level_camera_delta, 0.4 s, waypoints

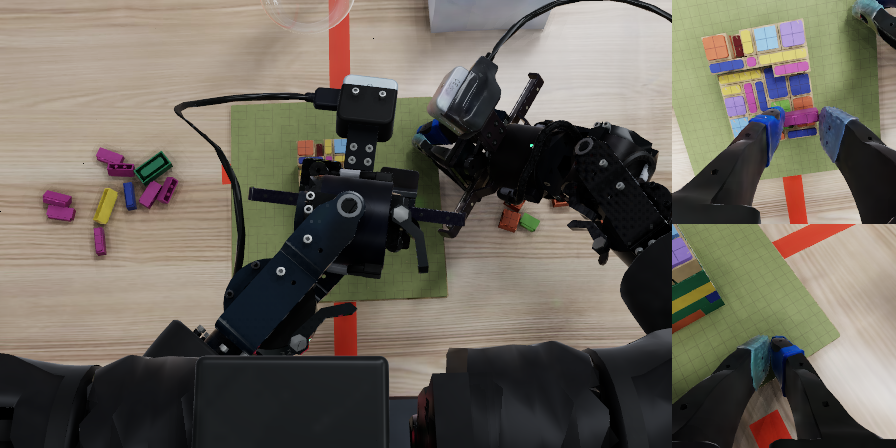R 67 830 334, -68 61 40, 50 0 86, 0. L 9 785 263, 5 92 40, 99 0 -13, 23. Camera 849, -1 96 29, 100 1 0

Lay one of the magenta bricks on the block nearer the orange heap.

R503512496500500500500 L498506497500500500490
